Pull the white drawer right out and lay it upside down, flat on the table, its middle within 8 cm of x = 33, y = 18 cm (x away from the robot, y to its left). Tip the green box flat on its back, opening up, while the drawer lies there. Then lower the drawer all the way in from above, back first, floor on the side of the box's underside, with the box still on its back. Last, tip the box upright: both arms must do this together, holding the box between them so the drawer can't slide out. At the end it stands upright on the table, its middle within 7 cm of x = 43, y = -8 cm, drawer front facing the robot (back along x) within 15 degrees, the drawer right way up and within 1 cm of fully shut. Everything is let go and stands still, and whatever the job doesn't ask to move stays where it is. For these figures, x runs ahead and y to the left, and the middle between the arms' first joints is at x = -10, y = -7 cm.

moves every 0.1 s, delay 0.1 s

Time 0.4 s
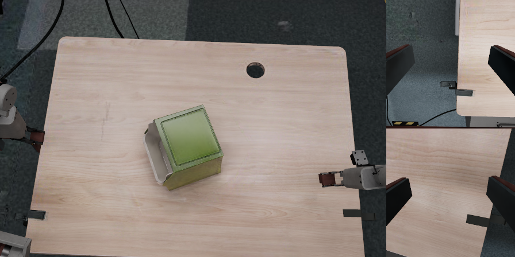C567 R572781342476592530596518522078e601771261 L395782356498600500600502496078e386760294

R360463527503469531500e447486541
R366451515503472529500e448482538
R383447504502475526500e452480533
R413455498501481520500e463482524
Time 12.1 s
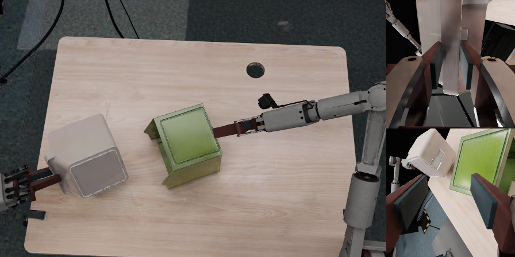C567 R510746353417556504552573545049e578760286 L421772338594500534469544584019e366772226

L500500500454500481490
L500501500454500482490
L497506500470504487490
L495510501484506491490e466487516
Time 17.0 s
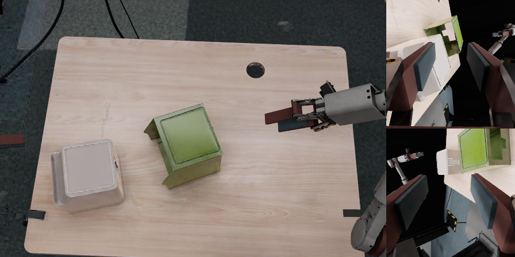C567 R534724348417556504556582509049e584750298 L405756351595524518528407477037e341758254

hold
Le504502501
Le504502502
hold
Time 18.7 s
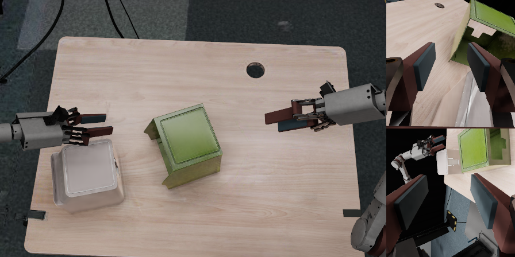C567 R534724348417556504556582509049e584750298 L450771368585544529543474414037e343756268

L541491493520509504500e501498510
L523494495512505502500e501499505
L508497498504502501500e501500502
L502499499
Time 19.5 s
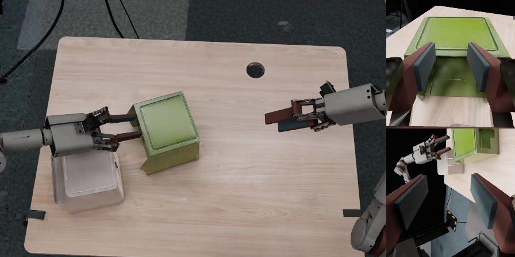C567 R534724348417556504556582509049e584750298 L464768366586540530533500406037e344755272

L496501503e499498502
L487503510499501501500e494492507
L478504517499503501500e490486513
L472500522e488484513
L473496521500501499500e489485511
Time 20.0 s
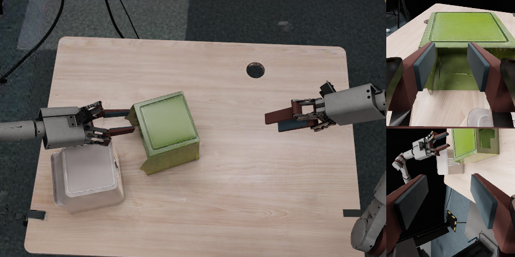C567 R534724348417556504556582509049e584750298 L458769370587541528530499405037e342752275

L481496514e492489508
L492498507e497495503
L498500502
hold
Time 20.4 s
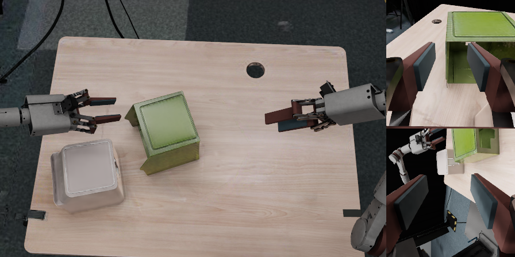C567 R534724348417556504556582509049e584750298 L452768376587540527530499405037e339748278

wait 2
L502505502499500504500
L503511504498500507500
L505511504498500507500
L505511505497499507500
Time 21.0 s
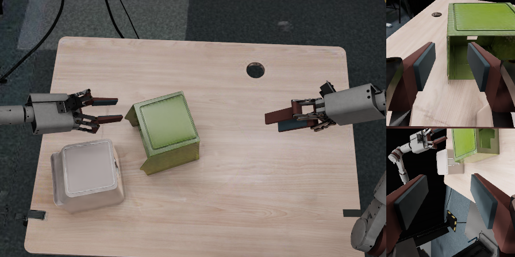C567 R534724348417556504556582509049e584750298 L452771377584547527530500405037e339746281

L505511505497500508500
L505509504498500507500
L507508505499500504500
L510508504
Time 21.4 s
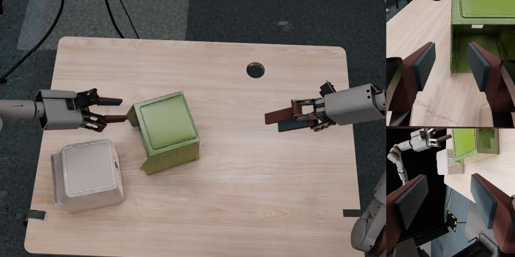C567 R534724348417556504556582509049e584750298 L454776379579556525531500405037e342745287

L509506504
L509506503
L510507504
L509506503
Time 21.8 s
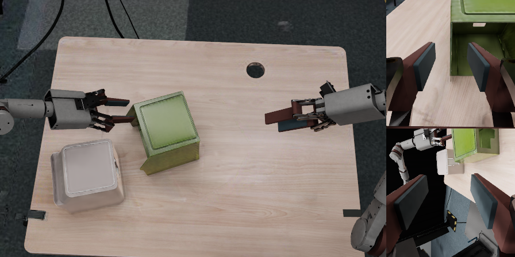C567 R534724348417556504556582509049e584750298 L458779380578557525530500405037e345746289

L509506503
L510507503
L509506503
L508506503
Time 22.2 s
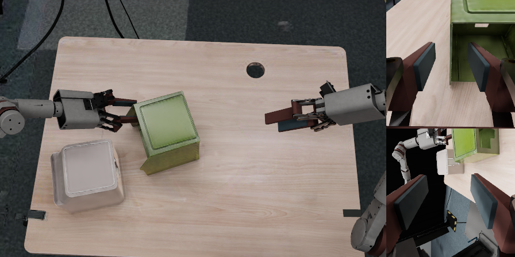C567 R534724348417556504556582509049e584750298 L462782381578557525531499405037e349748290

L508506503
L507505502
L506504502
L504502501
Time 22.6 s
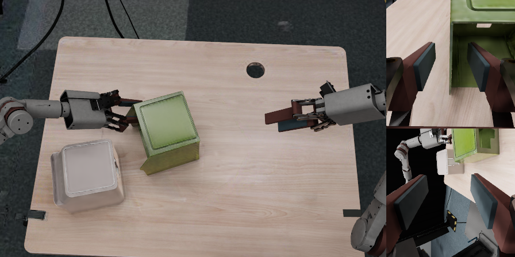C567 R534724348417556504556582509049e584750298 L465784382578557525531499405037e351749291

hold
L500500500500500500463
L500500500500500500463
L500500500500499500476
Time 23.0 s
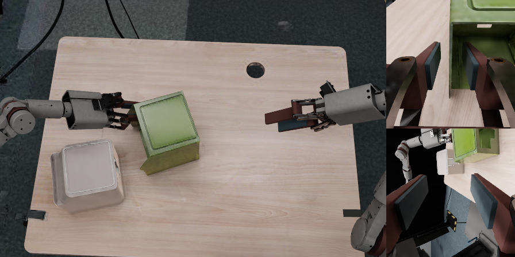C567 R534724348417556504556582509049e584750298 L466785382578557525531499405016e352749292

L500500500500500500495
hold
hold
hold
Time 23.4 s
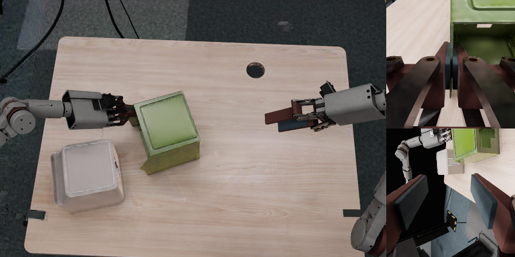C567 R534724348417556504556582509049e584750298 L466785382578557525531500405002e352749292

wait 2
L500485500
L500469500
L500479501
L500495501
hold
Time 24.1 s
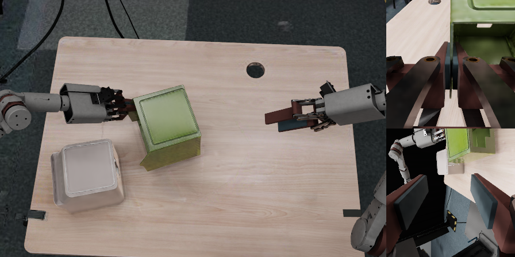C567 R534724348417556504556582509049e584750298 L466777382578557525530500405002e351747294

hold
hold
hold
hold
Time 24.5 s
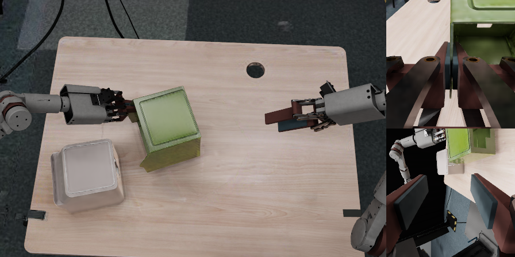C567 R534724348417556504556582509049e584750298 L466778382578557524530500405002e351746294

L501497496495496504499
L502494492489492508499
L505491491488492509499
L505491491489492509499
L504491491489492508499
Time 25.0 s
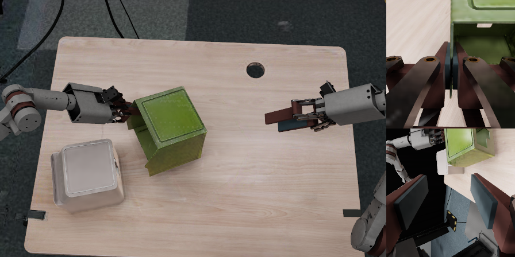C567 R534724348417556504556582509049e584750298 L466776379567570523542489410002e354743300

L505491491489492508499
L505491491489492509499
L505490490488492509499
L505491490488492508499
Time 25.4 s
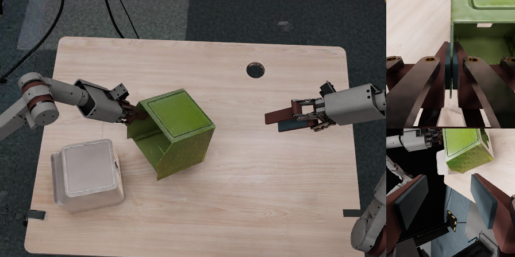C567 R534724348417556504556582509049e584750298 L467773374554583517556480419002e361738309

L505492491489492508499
L506493491488492509499
L506494490488492509499
L505494490489492508499
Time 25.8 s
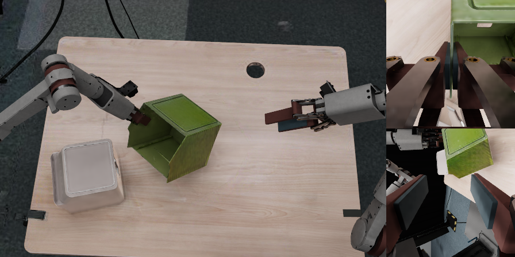C567 R534724348417556504556582509049e584750298 L469770369539592507569475432002e371731318

L505495490488492508499
L506496491488492509499
L506497491488492509499
L506499490488492508499
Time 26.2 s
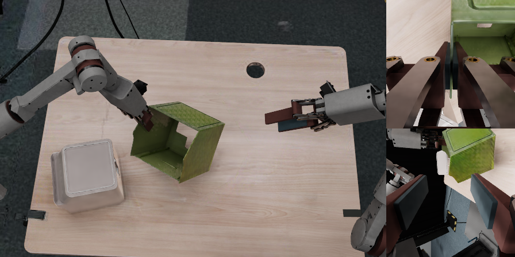C567 R534724348417556504556582509049e584750298 L471769365526596494581475447002e383725325

L505499490488492508499
L506500490488492509499e533493507
L506501490488492509499e534494505
L508503489487492508499
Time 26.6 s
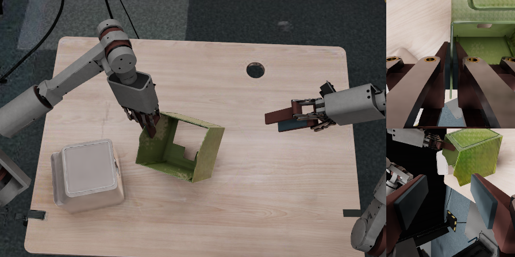C567 R534724348417556504556582509049e584750298 L472769360514597479590479463002e395720328

L507503490487492508499
L507504490488492508499
L507505490488492509499
L507507491488492509499
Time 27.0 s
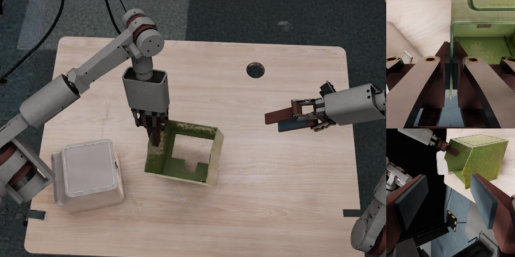C567 R534724348417556504556582509049e584750298 L475771355505593462597486479002e408716330

L507508491489492508499
L504505494493495505499
L504505494492495504499
L506507492490493506499
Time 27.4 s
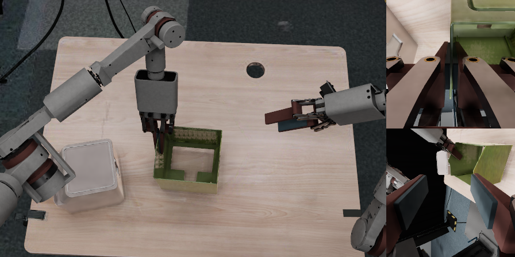C567 R534724348417556504556582509049e584750298 L477774352500587450599495491002e418712330

L505506494493495505499
L502504497497499502499
L501505499
L500506500
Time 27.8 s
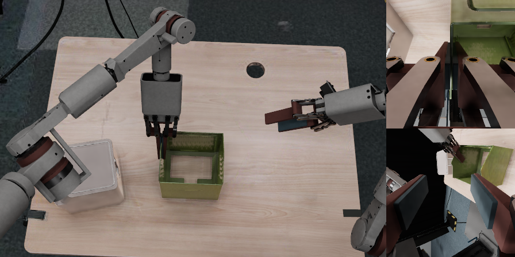C567 R534724348417556504556582509049e584750298 L478776350498582443600501497002e425708329

L500506500
L500504500500500500537
L500501500500500500537
L500500500500501500528
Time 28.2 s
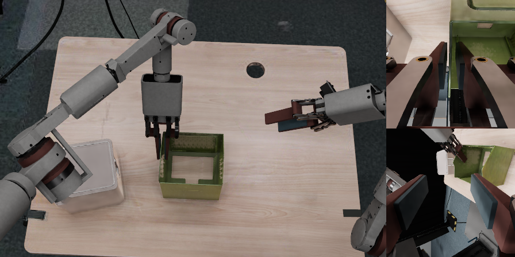C567 R534724348417556504556582509049e584750298 L478777350498582443600500497019e426708329

L500500500500500500509
hold
hold
hold
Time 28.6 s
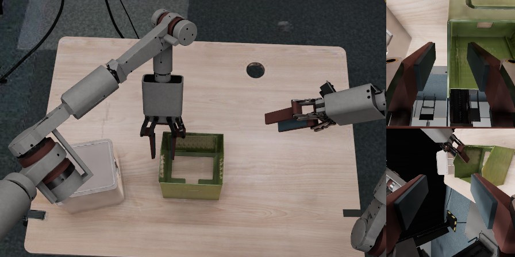C567 R534724348417556504556582509049e584750298 L479777350498582443600500496037e425709329

L500479495507500500500
L500458490514500500500
L493454490515502498500
L489455493515503496500
L478460499514504492500
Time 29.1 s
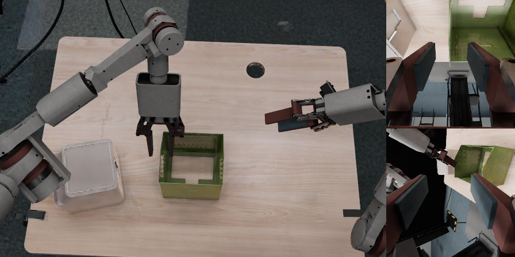C567 R534724348417556504556582509049e584750298 L478761346499591459600499495037e412714330

L467465505512506490500
L462468507510506490500
L462467507510506489500
L462467507511506490500
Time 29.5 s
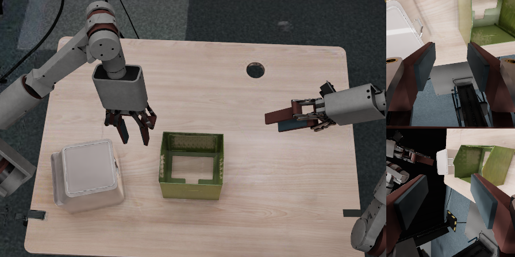C567 R534724348417556504556582509049e584750298 L464745348511596474598485485037e394715330

L462467507511505490500
L461467507511505489500
L462467507511506489500
L478481504506503494500
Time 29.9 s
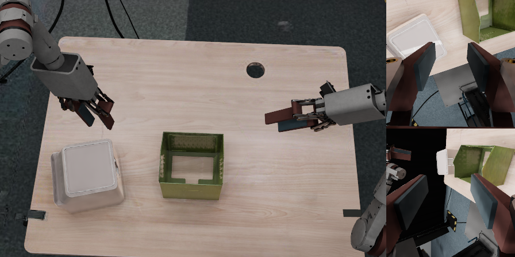C567 R534724348417556504556582509049e584750298 L448731352525596488592472473037e377714328

L494495502
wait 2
L500500501e501501500
L500500502499500498500e502505498
L499500505499500494500e502511496
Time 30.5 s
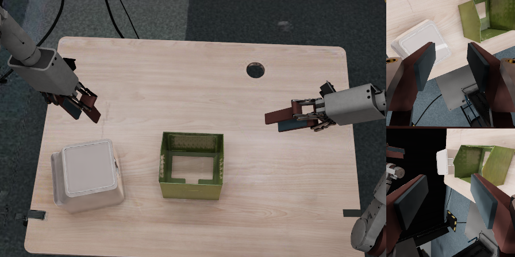C567 R534724348417556504556582509049e584750298 L444727353529595490590469470037e372714327

L497501508498500491500e503518493
L495502509497499489500e505522491
L493504510497499487500e506526489
L489506511497498485500e508530486
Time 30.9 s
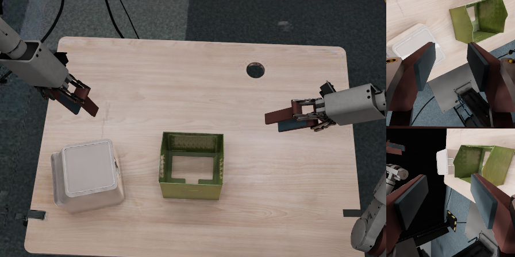C567 R534724348417556504556582509049e584750298 L443728356542590487585456472037e373721324

L485510511497497484500e509533483
L482516510496496483500e510535480
L478520508496495481500e511536477
L475525505497495481500e512536474
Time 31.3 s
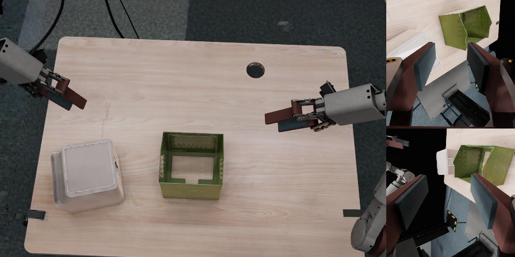C567 R534724348417556504556582509049e584750298 L436733361563576485572435478037e377735316

L471531501497493481500e513536472
L470536496496492481500e514535470
L470540492497491482500e514532469
L470542487497490483500e515531467
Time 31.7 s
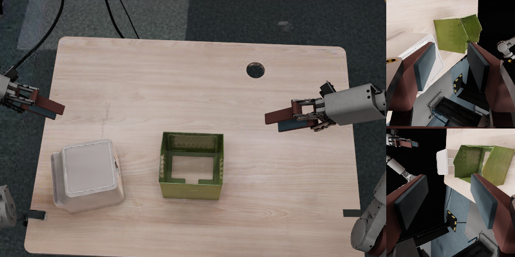C567 R534724348417556504556582509049e584750298 L424746362583554489553416487037e382750304

L470543482498489484500e515527467
L472543479498488485500e516525467
L475542475498489486500e515521469
L479539474499490488500e513518472
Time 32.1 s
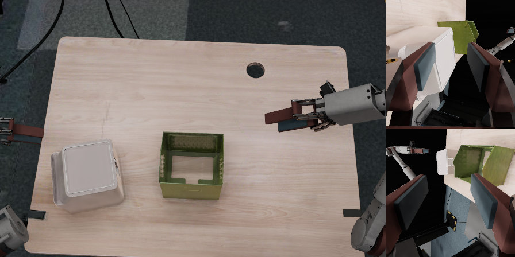C567 R534724348417556504556582509049e584750298 L411764355594533502533406497037e388761290

L481535474499489490500e512515474
L484530476499490493500e511512477
L489524479499493494500e508509482
L493517483499495495500e506506487
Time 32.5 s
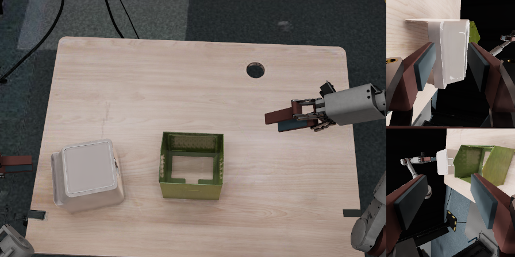C567 R534724348417556504556582509049e584750298 L403779345597521515520402502037e392767280

L496510490499497498500e504504492
L499504496e502501497
hold
hold
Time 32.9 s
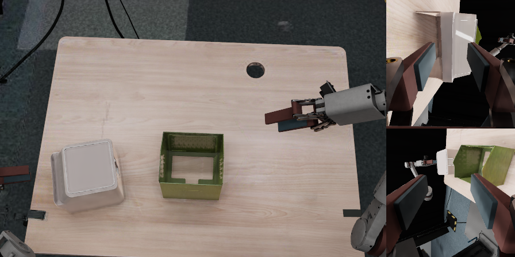C567 R534724348417556504556582509049e584750298 L401782341597518518517402504037e394769276

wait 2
L505503498
L510505496
L511505495
L511504496
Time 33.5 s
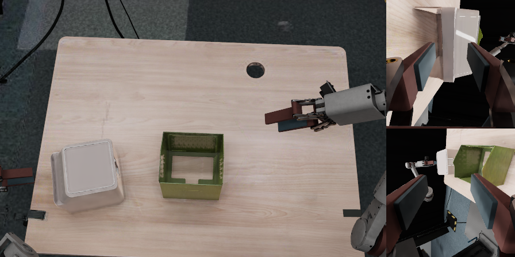C567 R534724348417556504556582509049e584750298 L404783340597518518517402504037e396769275

L512504496
L510504496
L511504497
L513504498
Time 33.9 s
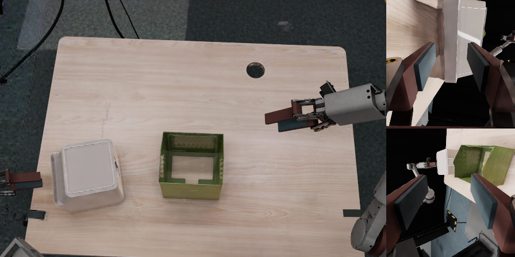C567 R534724348417556504556582509049e584750298 L408785338597518518517402504037e400770273

L509502499
L508502501
L510502502
L512502502
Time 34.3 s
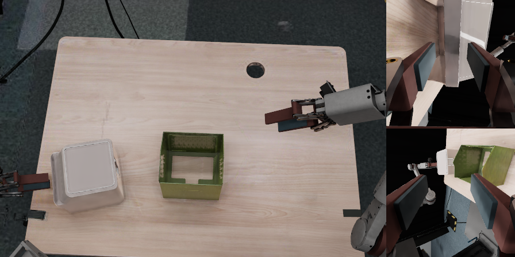C567 R534724348417556504556582509049e584750298 L412786338597518518517402504037e403771272

L512502502
L507501501
hold
L500500500500499500463
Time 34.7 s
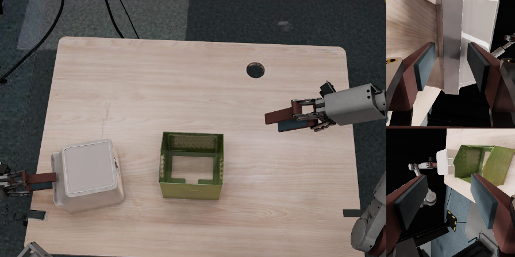C567 R534724348417556504556582509049e584750298 L416787338597518518517402504037e406771271

L500500500500499500463
L501500500500500500476
L500500500500500500482
L500500500500500500482
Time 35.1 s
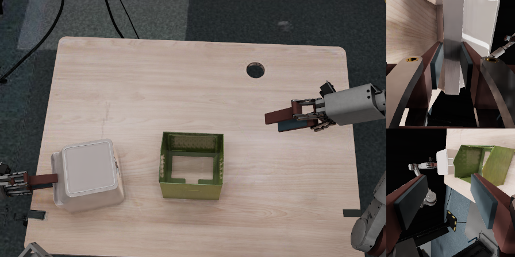C567 R534724348417556504556582509049e584750298 L416786338597518518517402504019e407771272

L500500500500500500482
L500477500
L501454500
L504454505505505505490e500493517
L507462508509509509490e492493518
L509471507509511511490
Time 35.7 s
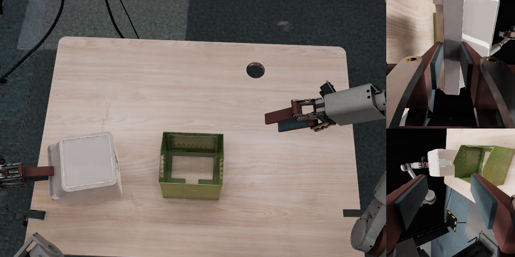C567 R534724348417556504556582509049e584750298 L418771339597521514521402499019e408768277

L510476508509511511490
L510477508509511511490
L510478508509511512490
L510478508509512512490
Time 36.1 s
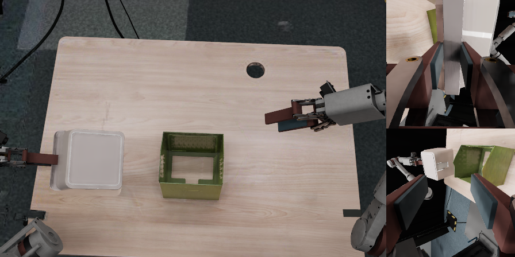C567 R534724348417556504556582509049e584750298 L422760342593536503535408481019e406764286

L510478508509512511490
L510478508509511511490
L510478508509511511490e490486521
L509478508509511511490e490484521
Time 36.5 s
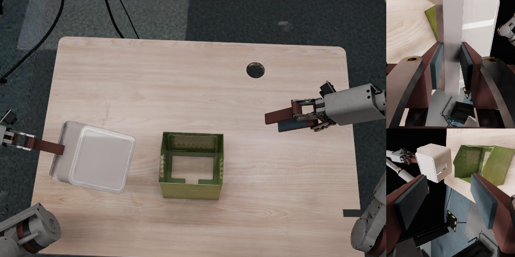C567 R534724348417556504556582509049e584750298 L427751345586551493545419461019e404758296

L509478508509511511490
L510477509509512511490
L509477509509512512490
L509478508509511512490
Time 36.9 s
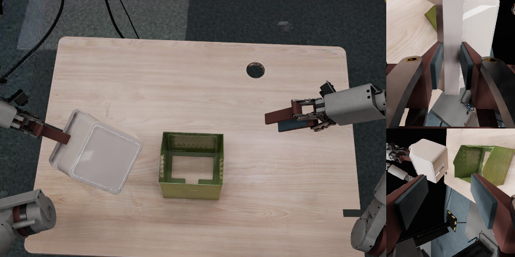C567 R534724348417556504556582509049e584750298 L431742348574566487548434442019e401750306

L510478508510511511490
L510477508510511511490
L509477508509511512490
L509478509509511512490
